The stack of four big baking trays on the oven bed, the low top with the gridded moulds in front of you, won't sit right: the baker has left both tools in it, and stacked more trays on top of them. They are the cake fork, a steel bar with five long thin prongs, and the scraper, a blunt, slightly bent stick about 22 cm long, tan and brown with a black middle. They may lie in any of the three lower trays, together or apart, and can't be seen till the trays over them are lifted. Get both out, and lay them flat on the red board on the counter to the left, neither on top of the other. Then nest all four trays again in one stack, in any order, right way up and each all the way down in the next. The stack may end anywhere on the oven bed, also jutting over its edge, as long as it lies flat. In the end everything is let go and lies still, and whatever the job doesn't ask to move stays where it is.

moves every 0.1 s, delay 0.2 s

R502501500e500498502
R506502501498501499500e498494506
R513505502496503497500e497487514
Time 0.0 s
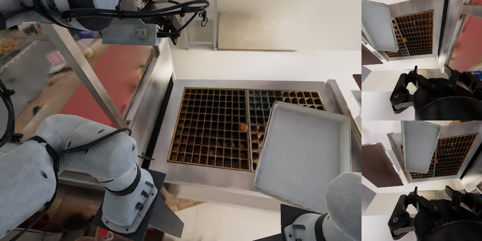C553 R619574336512588545404499526088e562530198 L479573379515588545404502527088e416529242

R520508503493505496500e496480523
R526510504491506495500e496475530
R530512505490506495500e497472536
R534515506489507494500e499470543
R537520506487507494500e503469549
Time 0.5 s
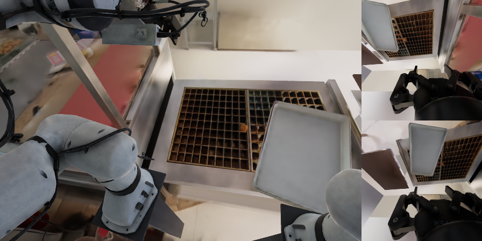C553 R627578337520592535406508532088e561522207 L479573379515588545404502527088e416529242

R540524506486507494500e508470555
R542528507485506495500e515471560
R544533507485505496500e521475562
R543538507485505497500e528480564
R543544507486504498500e536485564
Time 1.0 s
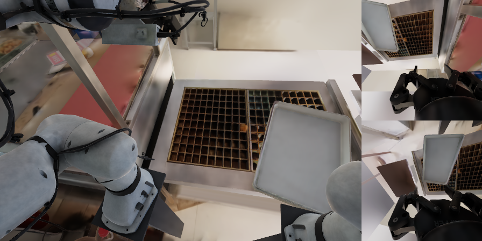C553 R647591339531595509411526539088e566508233 L479573379515588545404502527088e416529242

R540551506487503500500e543492561
R538557505488502502500e550499558
R535562505489501503500e556506554
R530565505491500504500e561513547
R525569503493500506500e563520540
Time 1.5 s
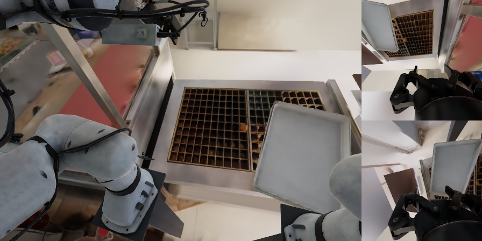C553 R667617341531594484413535536088e586503264 L479573379515588545404502527088e416529242

R520570502495501507500e564526531
R515570503498501508500e566531522
R509569504499501509500e562535516
R503565504501502509500e557538509
R501560504502503509500e553540502
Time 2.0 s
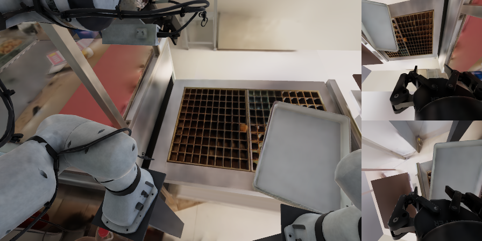C553 R677654342518595474409526533088e618515281 L479573379515588545404502527088e416529242

R497556505504503508500e548540496
R495549507504503508500e542539493
R495542507504503507500e535537491
R495535507504503506500e529534490
R495529506504503505500e523529490
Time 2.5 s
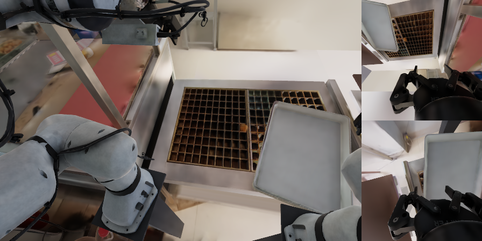C553 R676684343501598478408510539088e642535282 L479573379515588545404502527088e416529242

R495522506504503504500e517523491
R497515505503502503500e511517494
R498509504e506510496
R499503502e502504499
hold
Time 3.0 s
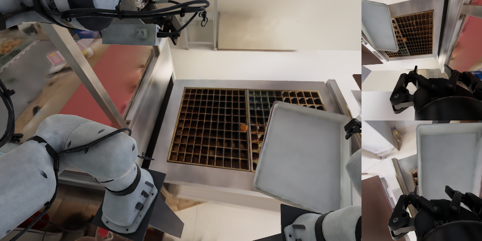C553 R673696346492598484410500543088e652547278 L479573379515588545404502527088e416529242

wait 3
L501500500e500499501
L506499501499501499500e499495506
L513499502497502497500e498489512
L520499504495503495500e497482521
L525499506494503495500e497478527
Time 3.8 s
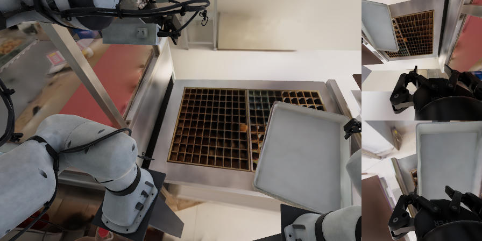C553 R673697346493598484410500543088e653548278 L480573379516588544404504528088e416527244

L530499508492504494500e498475533
L535499509491504493500e500472540
L538501512490504493500e503472545
L542504512490504494500e507473549
L545508514488503494500e513474554
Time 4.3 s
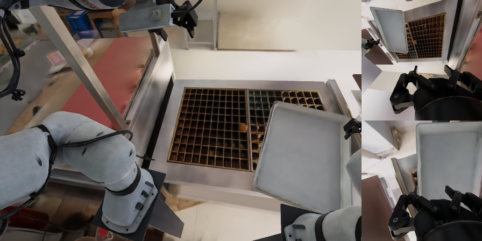C553 R673697346493598484410500543088e653548278 L495573382528591531407518532088e416516259

L548512517488502494500e519476558
L550517519488501495500e525480560
L553523519488501496500e533484561
L555530520488500497500e541490560
L556536521489499499500e549496558
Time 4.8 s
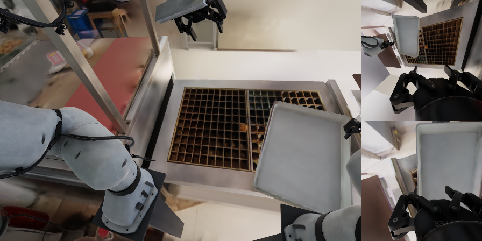C553 R673697346493598484410500543088e653548278 L519580390538592510411533530088e425505287

L556543519491499501500e555503553
L556549517492499502500e560510547
L554555515493498503500e563517541
L552560512495498505500e566524533
L551564508498499506500e569531523
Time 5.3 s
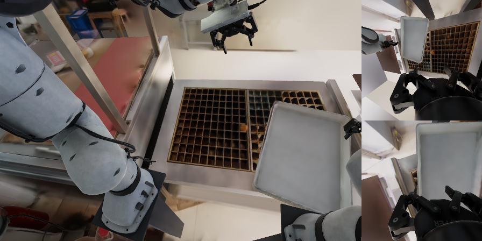C553 R673697346493598484410500543088e653548278 L547603399537593494410537522088e451506313

L549566505500499506500e568537515
L542568504501500507500e565542509
L541566499503501507500e561546500
L540564494504502507500e557549493
L535564493506503507500e551551488
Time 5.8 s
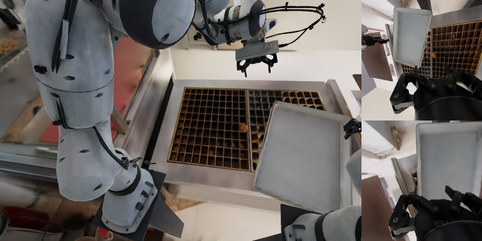C553 R673697346493598484410500543088e653548278 L571638401526596493406526520088e484523324

L531560491506504506500e544552484
L530556488507505505500e538552481
L527552486507505505500e531550479
L524548484507506505500e525548479
L520543484507506504500e519544479
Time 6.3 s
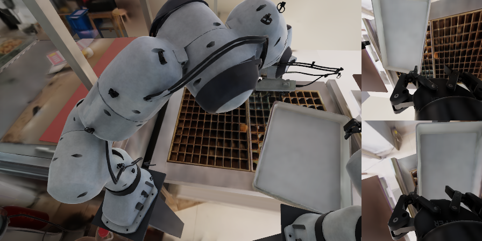C553 R673697346493598484410500543088e653548278 L588670395514599501405513529088e508549317

L518537484506506503500e514540480
L515532485505505503500e510535482
L512527486505505502500e507530485
L509522489504504502500e505523489
L506515492503503501500e503516492
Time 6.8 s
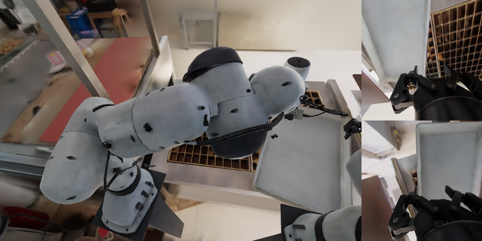C553 R673697346493598484410500543088e653548278 L597691386507599511408502540088e517569307

L504508496e501510496
L501502500e501504498
hold
hold
hold
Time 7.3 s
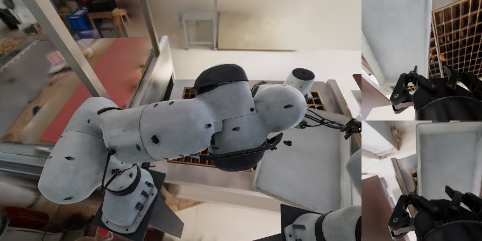C553 R673697346493598484410500543088e653548278 L599697383507599514410500543088e518576304

hold
hold
hold
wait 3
R503506500501500499485 L498507497500500501485
R506513501502500497485 L495514494499500502485
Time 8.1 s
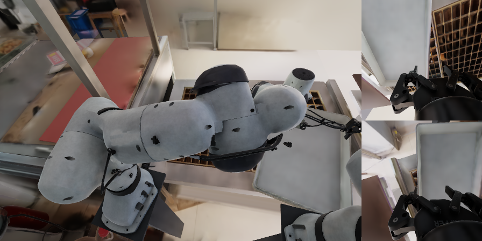C553 R673697346493598484410500543088e653548278 L599697383507599514410500543088e518577304

R512524502503500495471 L492525490499500504472
R514530503503499493482 L491530488498500505483
R514528504502499494484 L493528489499499504485
R514527503503500494477 L493527490499499504478
R517528503503500493485 L492528490498500505485
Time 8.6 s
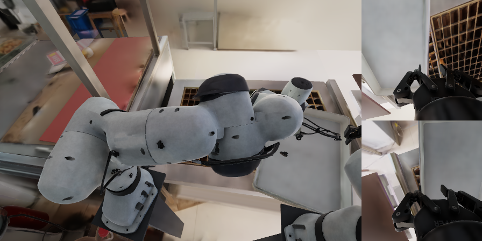C553 R677706347499599488410504543061e655554280 L595707378501599512410495543061e518582304

R516532503503499492487 L490532488498500505487
R509521503502499495500 L496520494
R510517504502500496500 L496518495499499502500
R511516501502500496500 L496518494499499503500
R511523501502499495500 L494524493499500504500
